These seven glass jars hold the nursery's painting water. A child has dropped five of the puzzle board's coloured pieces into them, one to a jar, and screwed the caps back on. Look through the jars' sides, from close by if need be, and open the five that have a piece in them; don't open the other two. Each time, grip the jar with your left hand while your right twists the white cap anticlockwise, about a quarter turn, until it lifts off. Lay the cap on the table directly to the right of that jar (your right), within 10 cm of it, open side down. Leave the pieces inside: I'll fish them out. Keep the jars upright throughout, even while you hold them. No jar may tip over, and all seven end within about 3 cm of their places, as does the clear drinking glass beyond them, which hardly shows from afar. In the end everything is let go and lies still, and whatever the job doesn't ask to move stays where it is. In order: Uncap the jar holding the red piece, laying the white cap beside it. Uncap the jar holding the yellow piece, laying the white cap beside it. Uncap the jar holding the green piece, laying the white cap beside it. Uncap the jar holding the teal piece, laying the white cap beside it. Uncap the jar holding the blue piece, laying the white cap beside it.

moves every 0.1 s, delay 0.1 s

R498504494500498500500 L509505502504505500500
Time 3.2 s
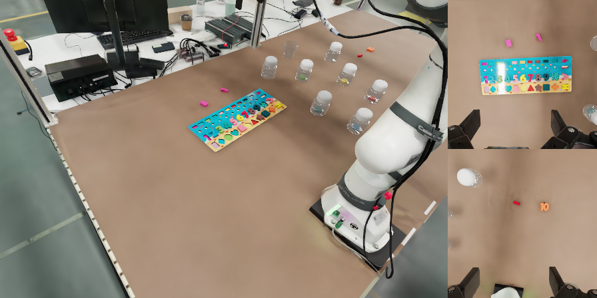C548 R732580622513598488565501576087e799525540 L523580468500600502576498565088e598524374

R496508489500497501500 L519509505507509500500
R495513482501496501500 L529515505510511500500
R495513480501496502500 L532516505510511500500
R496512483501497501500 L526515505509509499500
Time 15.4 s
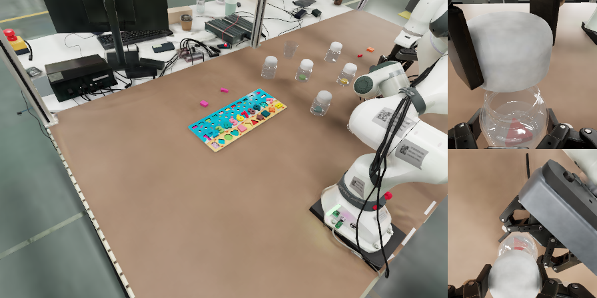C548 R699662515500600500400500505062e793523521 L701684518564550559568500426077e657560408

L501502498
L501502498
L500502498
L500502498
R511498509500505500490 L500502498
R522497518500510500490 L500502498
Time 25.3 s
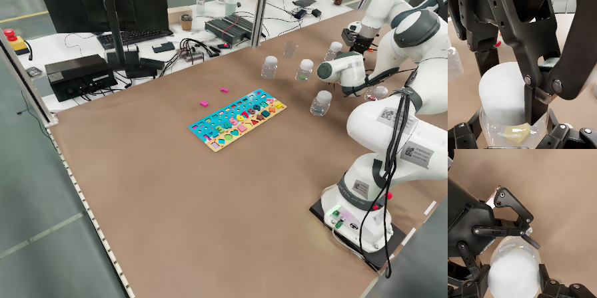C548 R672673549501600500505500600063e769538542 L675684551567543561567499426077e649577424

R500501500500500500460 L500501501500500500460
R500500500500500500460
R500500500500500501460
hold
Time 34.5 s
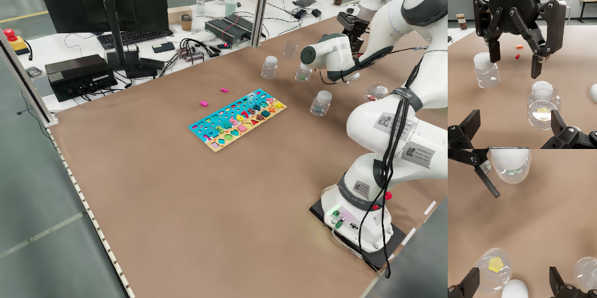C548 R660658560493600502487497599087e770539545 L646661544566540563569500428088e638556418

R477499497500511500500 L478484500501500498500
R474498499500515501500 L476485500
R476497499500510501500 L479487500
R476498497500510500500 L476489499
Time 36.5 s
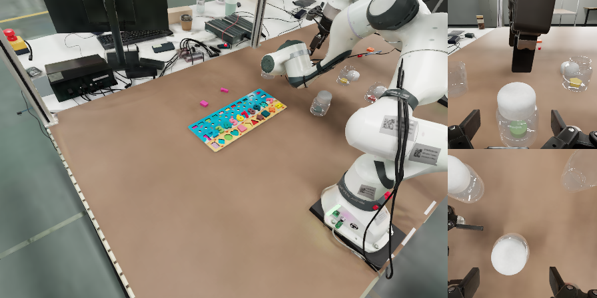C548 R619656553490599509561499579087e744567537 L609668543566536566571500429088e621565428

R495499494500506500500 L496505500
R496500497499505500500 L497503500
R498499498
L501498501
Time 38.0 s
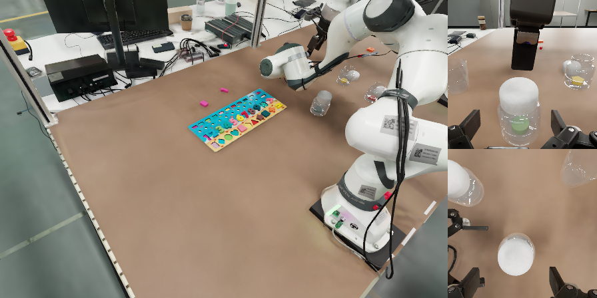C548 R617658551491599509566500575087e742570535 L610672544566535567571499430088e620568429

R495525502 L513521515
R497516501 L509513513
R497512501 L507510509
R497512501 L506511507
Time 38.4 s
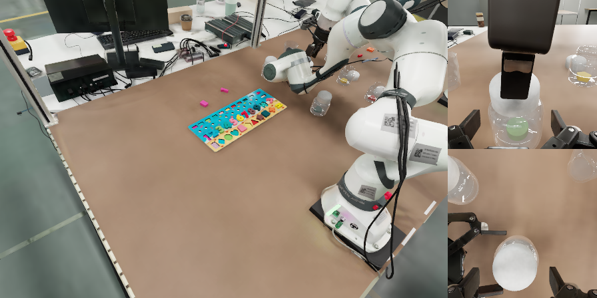C548 R616667551491599508566500575087e740575536 L615679549566535567571500430088e622574432

R497508502 L503507505
R498505501 L502505505
R498505501 L502504504
R499508501 L504506504
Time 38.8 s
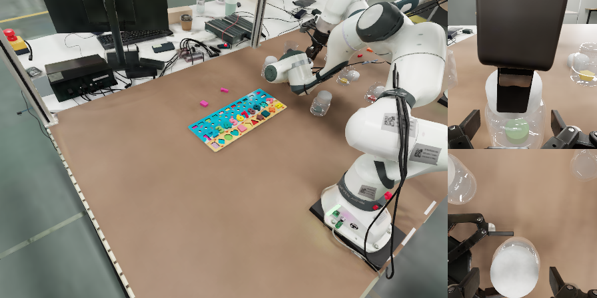C548 R616670551491599508566500575087e740577536 L617681551566535567571500430088e622577433

R498509501 L504507505
R498507501 L504506505
R498504501 L502504504
R498501501501500501460 L501503502500500500460
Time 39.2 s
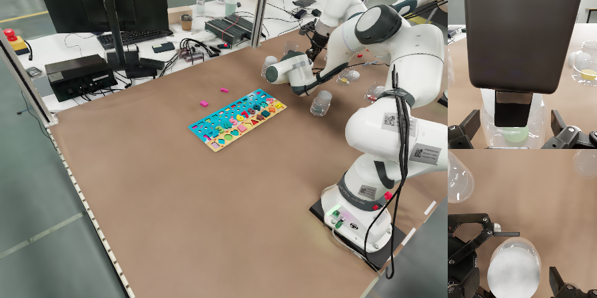C548 R616673551491599508566500575087e739578536 L618683553566535567571500430088e622579433

R498499501501500501460 L500502501500500500460
R499499501501500500460 L500502501500500500460
R500499501501500500460 L500502501500500500460
R500500501501500500460 L500502501500500500460
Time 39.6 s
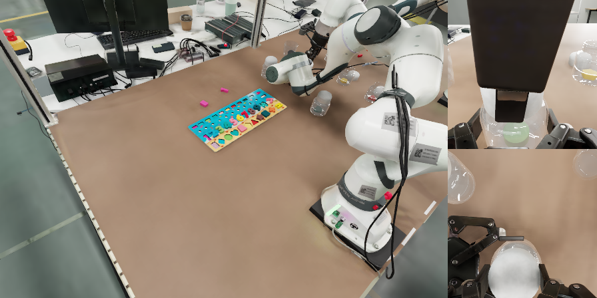C548 R616673551490599508566500575062e739578536 L619683553566534567571500430077e622579433

R499500500501500500460 L500502500500500500460
R499500500501500500460
R499500500501500500460
hold
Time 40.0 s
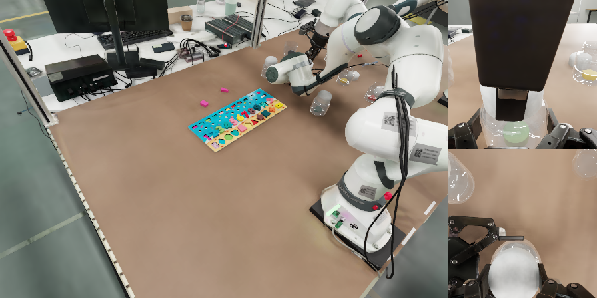C548 R616673551490599509566500575061e739578536 L619683553566534567571499430077e622579433

hold
hold
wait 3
R500498500500495501490
R500497500500489501490
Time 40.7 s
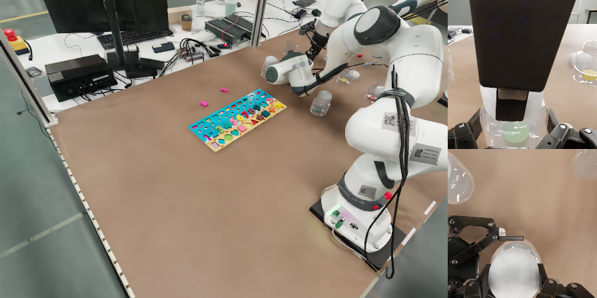C548 R616673551490599509565499576061e739578536 L618683553566534567571500430077e622580434

R500497500499482500490 L501502500
R500497499499480500490 L501502499
R500497499499480500490 L500502499
R500497499499480501490 L500502499
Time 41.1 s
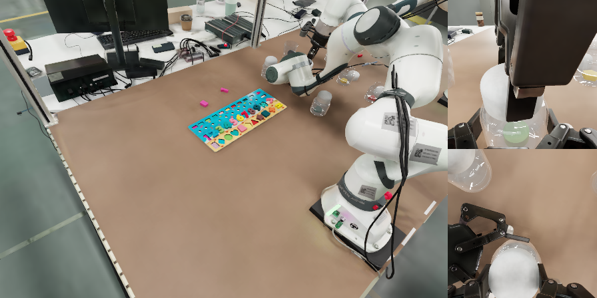C548 R616673552488599507544499590061e740577538 L618683553566534567571500430077e622580434

R500497499499480501490 L500502499
R500497499499480501490 L500502499
R500497499500480500490 L500502499
R500497499499481500490 L500502499
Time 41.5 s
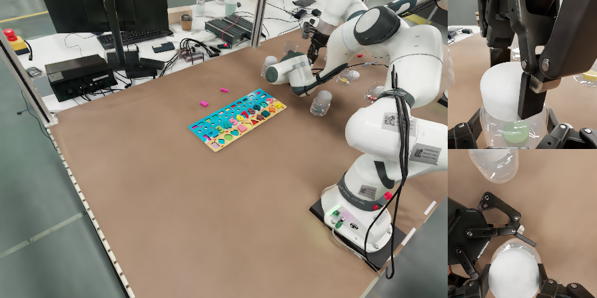C548 R616673551487599503516499599061e741577541 L618683553566534567571500430077e622580434

R500497499499481500490 L500502499
R500497499499480500490 L500502499
R500497499499480500490 L500502499
R500497499499480500490 L500502499
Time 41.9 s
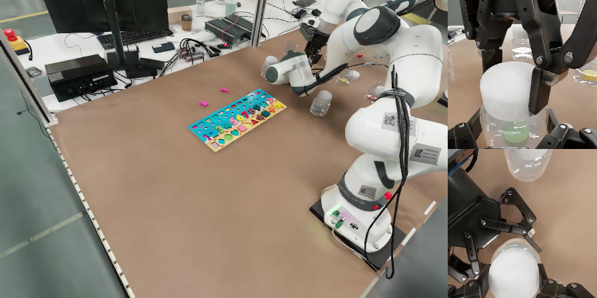C548 R616673551487599499487499599061e741578543 L619683553566534567571500430077e622580434

R500497499499480500490 L500502499
R500498499499480500490 L500502499
R500498499499480500490 L500502499
R500498499499481500490 L500502499
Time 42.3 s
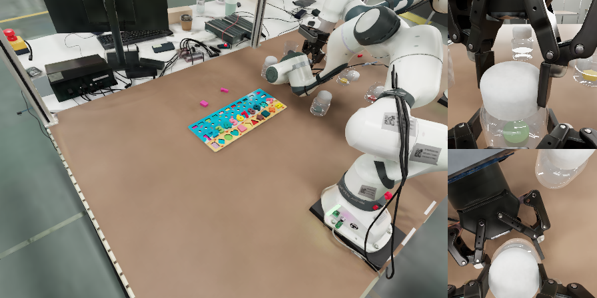C548 R616673551488599495458500591061e741581545 L619683553566534567571500430077e622580434

R500499499499481500490 L500502499
R500500499499481500490 L500502499
R500493499499481500490 L500502499
R500486499499482500490 L500502499
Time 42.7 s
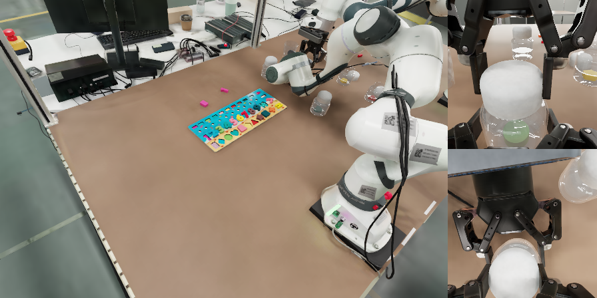C548 R616672551490599491434500575061e740583545 L619683553566534567571500430077e622580434

R500473500499490500490 L500502499
R500466500 L500502499
R500477499 L500502499
R502493498 L500502499
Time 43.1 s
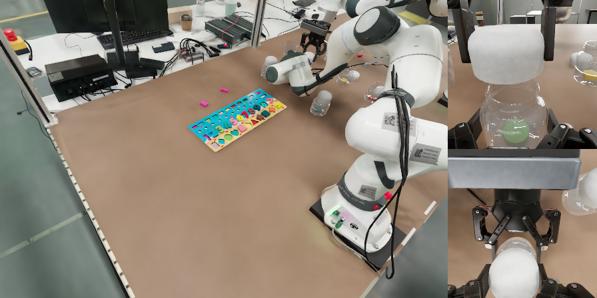C548 R615662551491599490426500567061e740583544 L618683553566534567571500430077e622580434

R501505499 L500502498
R499503500 L500502498
R500498500 L500502498
L500502498
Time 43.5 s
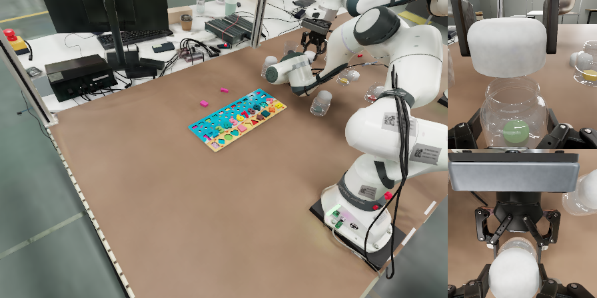C548 R615662551491599490426500567061e740582544 L618683553566534567571500430077e622580434

L500502498
L500502498
L500502498
R512498510500504500490 L500502498
R524497519500509500490 L500502498
R524497519500508500490 L500502498
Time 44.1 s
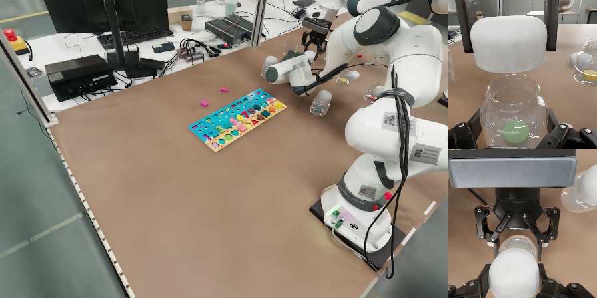C548 R618661553491599490428500570061e742579546 L618683553566534567571500430077e622580434

R523500515500508500490 L500502498
R521505513500510500490 L500502498
R528506522500512500490 L500502498
R519501517499507501490 L500502498
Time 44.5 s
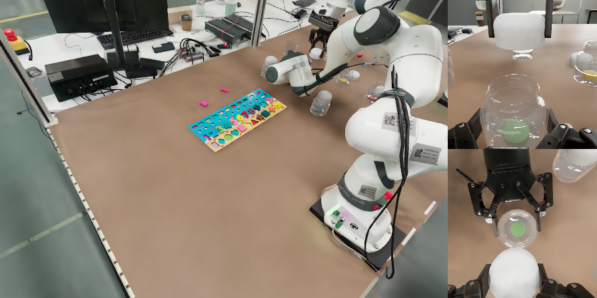C548 R628662561490599492439500579061e749567552 L618683553566534567571500430077e622580434

R507514504500507501490 L500502498
R500530496500510500490 L500502498
R502541501501512500490 L500502498
R501524505501507501490 L500502498
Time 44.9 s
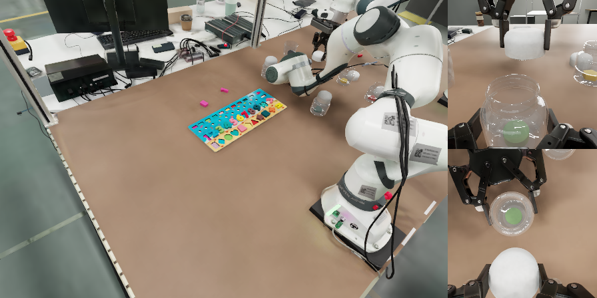C548 R632670564489599492451501587061e752564554 L618683553566534567571500430077e622580434

R499519502501506501490 L500502498
R498520499500508500490 L500502498
R499528500500508500490 L500502498
R498525500500507500490 L500502498
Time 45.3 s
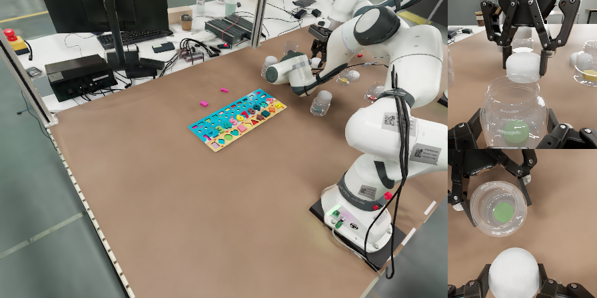C548 R633679565488599494461501592061e750567554 L618683553566534567571500430077e622580434

R498515501501505500490 L500502498
R497510500501505500490 L500502498
R497511500501505501490 L500502498
R498510501500504501490 L500502498
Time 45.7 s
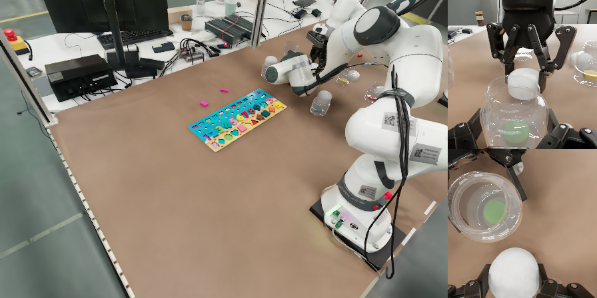C548 R632686564487599495468501595061e748570554 L618683553566534567571500430077e622580434

R499508500500504500490 L500502498
R499507500500504500490 L500502498
R498507500501504500490 L500502498
R498506500 L500502498
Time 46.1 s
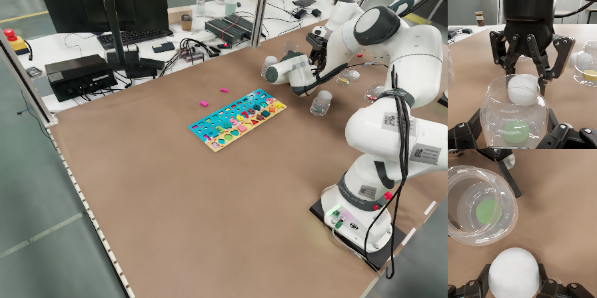C548 R632689565487599496474501597061e748572554 L618683553566534567571500430077e622580434

R498504500500501500527 L500502498
R498502500500500500527 L500502498
R499502501500500500527 L500502498
R499502500500500500520 L500502498
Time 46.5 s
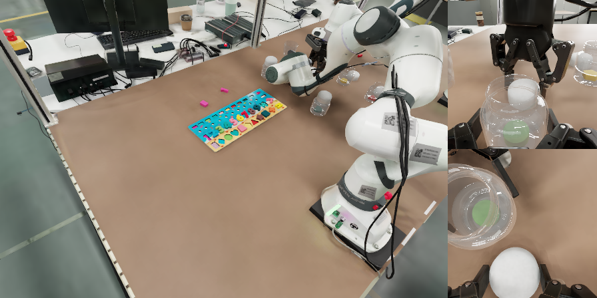C548 R632690565487599496475500597072e747573553 L618683553566534567571500430077e622580434

R499501500500500500511 L500502498
L500502498
L500502498
L500502498
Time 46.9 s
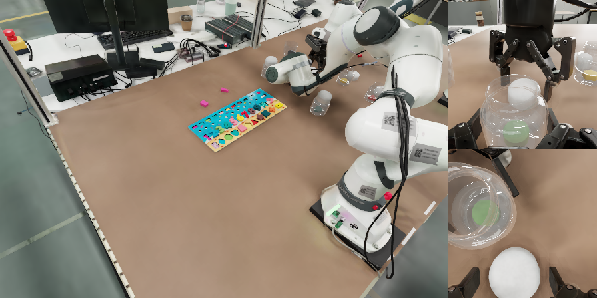C548 R632691565487599496475501597087e747573553 L618683553566534567571500430077e622580434

L500502498
L500502498
L500502498
L500502498
L500502498
R500486500 L500502498500500501514
R500473500 L500502498500500501511
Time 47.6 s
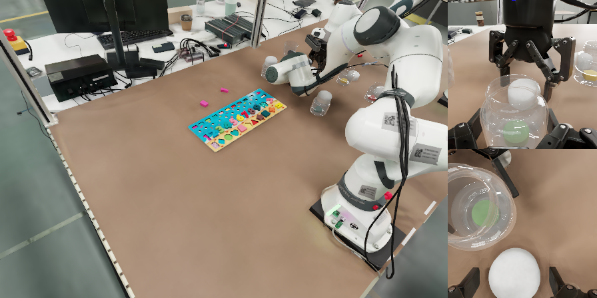C548 R632690565487599496475500597087e747572553 L618683553566534567571500430077e622580434

R501462497 L500502498500500501511
R502462494 L501499499500500500507
R502467493 L500495501
R500472484499503500500 L495492496
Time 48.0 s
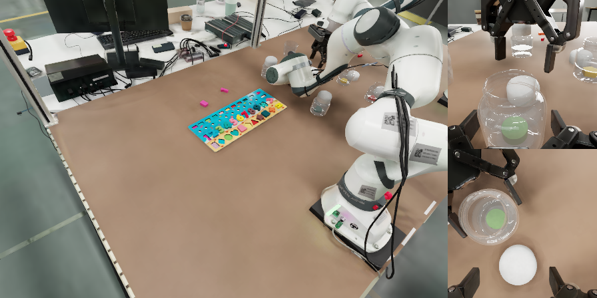C548 R631676564487599497475500597087e750565551 L619685553566535567571500430088e622580434

R499475476499507499500 L491490490
R499478471500508499500 L489487487
R498484470500510498500 L486484483
R498490469500511498500 L483483480
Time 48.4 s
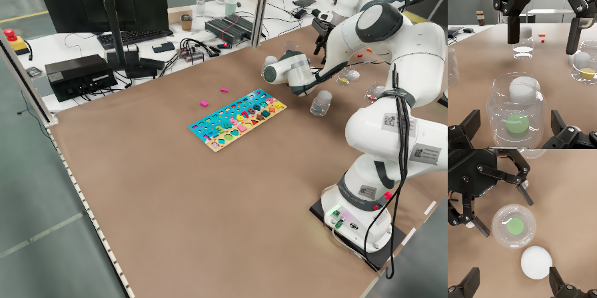C548 R630666554488599497485501599087e751560547 L615681550565535567572500430088e622576432

R497495467500511498500 L481481477
R496495467500511498500 L484481473500504500500
R497494470500510498500 L487483470500507500500
R497494470500510498500 L487482468500508500500
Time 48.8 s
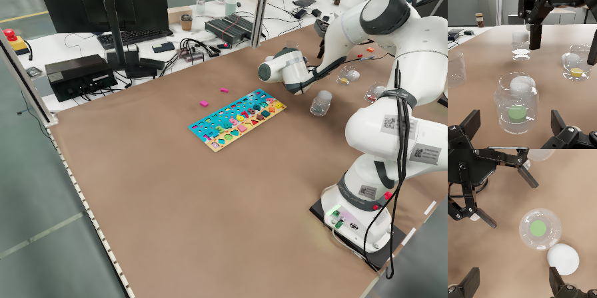C548 R629663540490599499501502600087e749559540 L608675541567535565569500428088e620569430

R498497479500507499500 L490486477500505500500
R497496479500507499500 L498489475499507500500
R496496477499510499500 L503492470499509501500
R496495467500511498500 L500489462499511501500e491483491
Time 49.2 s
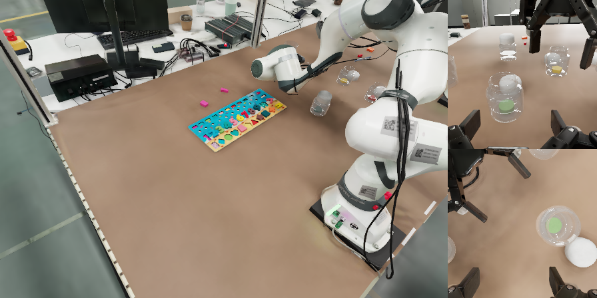C548 R627662530492600499513502599087e748559535 L605671530574536557561500421088e617564428

R497497476500507499500 L498489473500507500500e492485492
R497497480500507499500 L503491474500507500500
R496496479499509499500 L508496469500509501500
R496495467500510498500 L508494461499511501500
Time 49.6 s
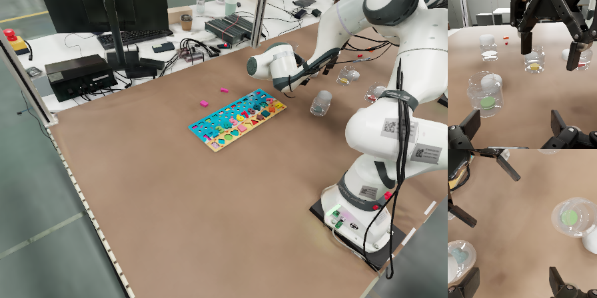C548 R626660519493600500525502597087e746561530 L605668518580538547551500414088e614560425

R497496475500507498500 L503491473500507500500
R497497480500507499500 L504493473500507500500
R495497478499510499500 L507495468500509501500
R496495467500511498500 L507493461499511501500
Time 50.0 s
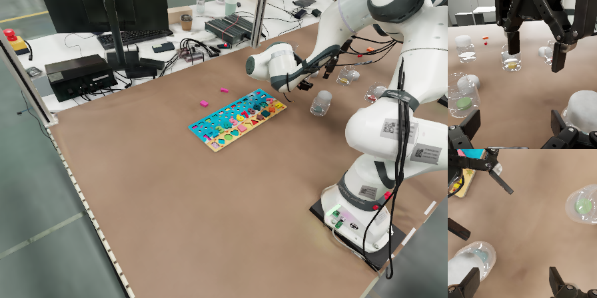C548 R624658508495600500537502593087e744563524 L607667506584539537540501408088e614556423

R497496474500507498500 L504491473499507501500
R496497483500507499500 L504497477500507501500
R496498486499508499500 L506502477500508501500
R497497480500507499500 L505502476499508500500
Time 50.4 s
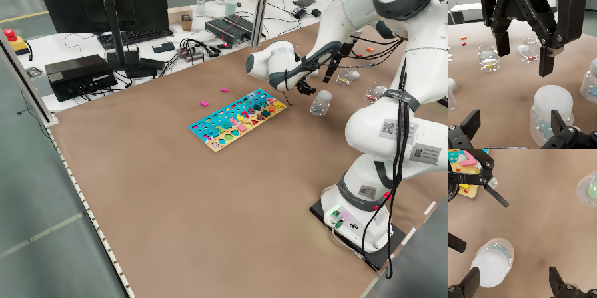C548 R623657498497600500548501588087e742567519 L609665494587541526528501404088e615553421

R498497482500506499500 L502500481500506500500e494496497
R498498490500505499500 L502500486500505500500e494496497
R499499497499503499500 L501499492
R499499495499503499500 L500501495500503500500
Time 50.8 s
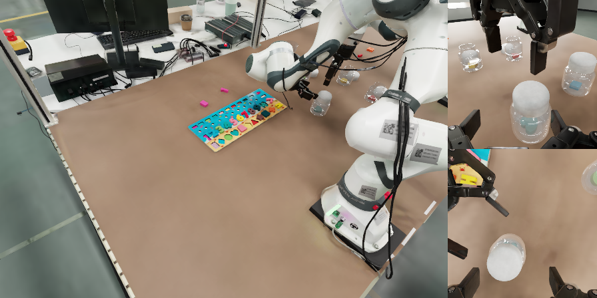C548 R622656492499600500555500584087e740571515 L610666488589542518520500402088e614553421

R499499493500504500500 L502504496500504500500
R499498492500504500500 L501506496500504500500
R499499492500504499500 L500506496500504500500
R499499495500504499500 L500505496500504500500
